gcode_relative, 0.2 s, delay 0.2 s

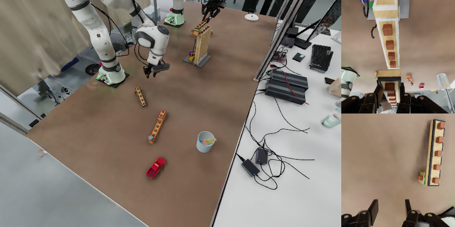R 305 -467 111, -29 -10 -95, -47 -85 23, 49. L 491 0 338, -7 -70 -71, 99 -12 2, 31. Camera 850 -1135 850, -29 50 -82, 87 49 -1

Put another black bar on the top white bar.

T1 G91 G1 X7.8 Y-24.6 Z-5.8 A2.1 B0.7 C-1.3 S49.3
T2 G91 G1 X0.1 Y-1.4 Z-10.9 A0.0 B0.0 C0.0 S0.2
